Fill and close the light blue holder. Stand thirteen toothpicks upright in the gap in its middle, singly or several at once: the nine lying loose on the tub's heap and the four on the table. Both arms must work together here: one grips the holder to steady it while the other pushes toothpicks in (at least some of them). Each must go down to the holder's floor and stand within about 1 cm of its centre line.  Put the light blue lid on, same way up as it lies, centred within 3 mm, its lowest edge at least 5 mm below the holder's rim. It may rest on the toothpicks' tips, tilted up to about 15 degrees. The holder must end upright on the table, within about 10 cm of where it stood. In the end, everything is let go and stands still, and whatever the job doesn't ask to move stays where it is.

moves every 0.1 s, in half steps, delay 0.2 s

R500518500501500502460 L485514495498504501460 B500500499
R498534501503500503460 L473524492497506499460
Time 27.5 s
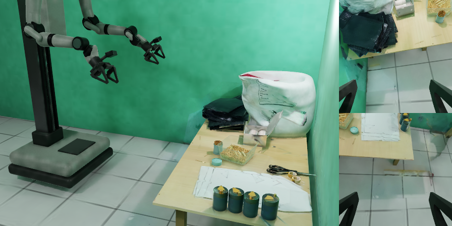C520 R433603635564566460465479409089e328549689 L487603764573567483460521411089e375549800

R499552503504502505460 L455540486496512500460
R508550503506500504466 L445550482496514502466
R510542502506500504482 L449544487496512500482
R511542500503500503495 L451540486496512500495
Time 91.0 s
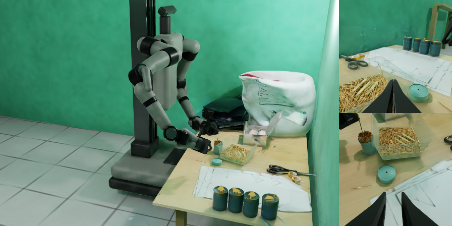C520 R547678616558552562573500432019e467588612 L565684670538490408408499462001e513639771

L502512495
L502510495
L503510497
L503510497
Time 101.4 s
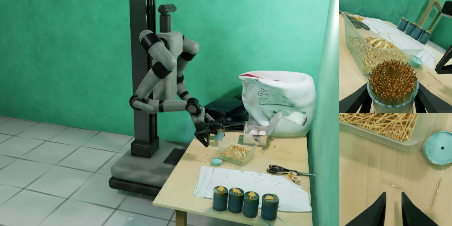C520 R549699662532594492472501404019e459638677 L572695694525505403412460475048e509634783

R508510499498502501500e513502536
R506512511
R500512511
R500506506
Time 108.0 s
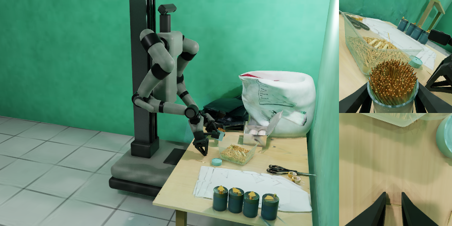C520 R546711663532594491470501404019e459638689 L572695694525505403412460476048e509634783

R470502505
R481494500
R487486500
R492486501499492504500
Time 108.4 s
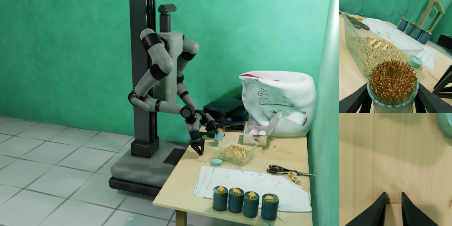C520 R542711664532594491471501404019e455637690 L572695694525505403412460476048e509634783

R496486501498484505500
R501486504496472506500
R504480501496466506500
R503480497495462508500
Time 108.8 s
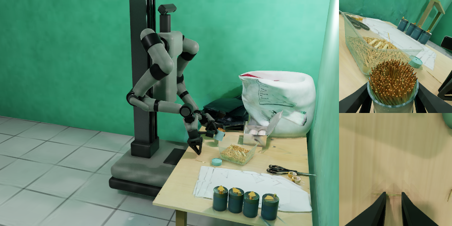C520 R540710666529595493480499402019e453636684 L572695694525505403412460476048e509634783

R503480497493462509500e507490397
R504480499492462507500
R502482493492462507500
R499484496493462509500
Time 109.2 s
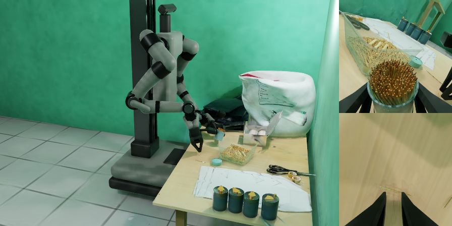C520 R540707667525597499509496401019e455634665 L572695694525505403412460476048e509634783

R501482496495462508500
R500482494495464508500
R498484490493464509500
R498484494493462509500e554456414
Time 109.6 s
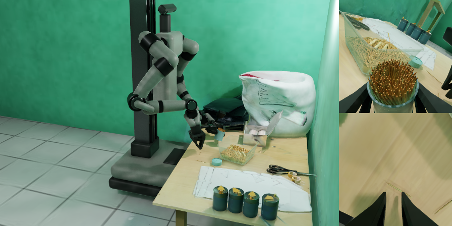C520 R541704669520598502532496405019e460630651 L572695694525505403412460476048e509634783

R500484489491462510500e559450417
R505482483490464508500
R507480485492464507500
R506482487492464507500
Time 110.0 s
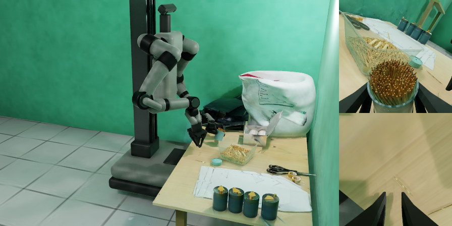C520 R539702670512599504556497417019e470623636 L572695694525505403412460476048e509634783

R509482488491464505500
R510480488493464505500
R509480490493464505500
R512486485493466505500
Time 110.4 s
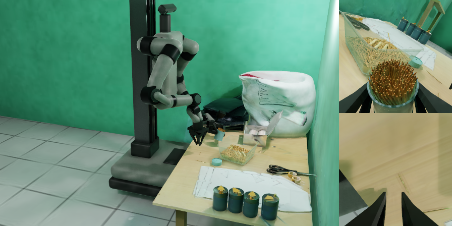C520 R538700672505600504576499435019e481614628 L572695694525505403412460476048e509634783

R511494490493468505500e557450481
R514502491496480501500e540470492
R516504498499492498500
R506510500
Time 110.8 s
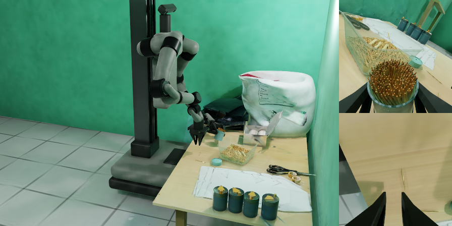C520 R539700670500600500588500453019e489606624 L572695694525505403412460476048e509634783

R504512501500496500500
R503512501
R501510502
R501506502
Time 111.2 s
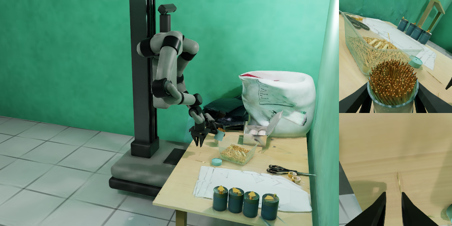C520 R539702669500600500589500454019e491606624 L572695694525505403412460476048e509634783

R501502504
R499500504
R499500504
hold
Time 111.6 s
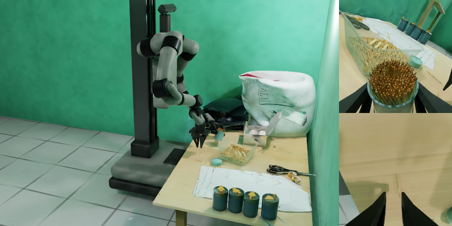C520 R540703669500600500589500454019e492606625 L572695694525505403412460476048e509634783

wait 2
R503500503500488500500
R508504504500480500500
R513508500498476501500
R522512496497478497500
R513514500499486498500
R504514499
